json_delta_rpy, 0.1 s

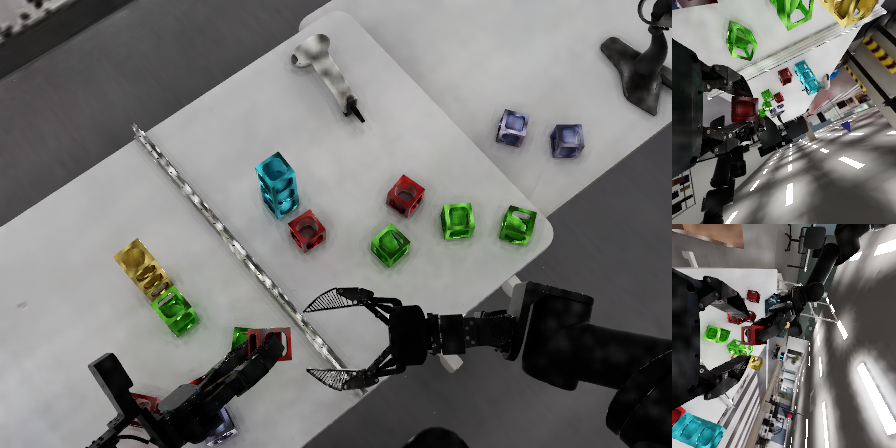R 347 -95 165, 60 80 -4, 78 -58 24, 74. L 377 -48 164, 10 -97 -24, -45 -25 86, 44. Camera 153 16 1167, 28 -23 -93, -64 -77 0

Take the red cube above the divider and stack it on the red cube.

{"right": {"position": {"x": 6.7, "y": 8.4, "z": -1.4}}, "left": {"position": {"x": 0.0, "y": -0.2, "z": 0.4}, "grip": 0.00}}
